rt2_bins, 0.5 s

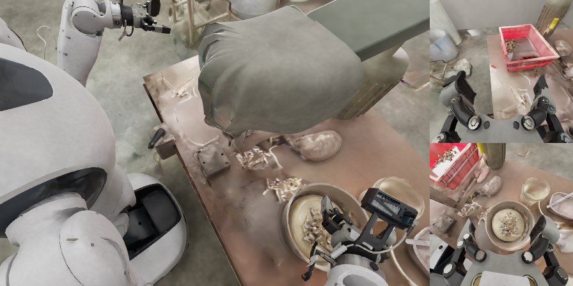R 461 -455 268, 78 30 -55, 36 -93 -1, 121. L 453 343 266, 92 -26 -28, -26 -96 3, 121. Camera 175 -337 771, 25 35 -90, 82 -58 0

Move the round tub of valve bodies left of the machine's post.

0 124 114 119 167 131 132 152 102 120 152 131 152 108 154
